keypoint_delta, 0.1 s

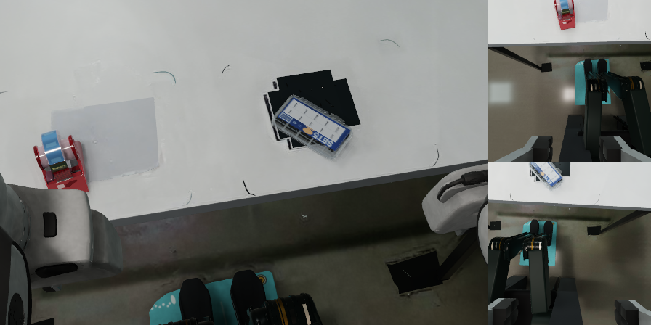R 275 588 262, 0 100 2, 98 0 21, 78. L -214 580 184, -3 100 4, 98 2 17, 35. Camera 905, 0 87 49, 100 0 0

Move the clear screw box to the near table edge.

R486533532503500488499501505 L496540533509500507494500504
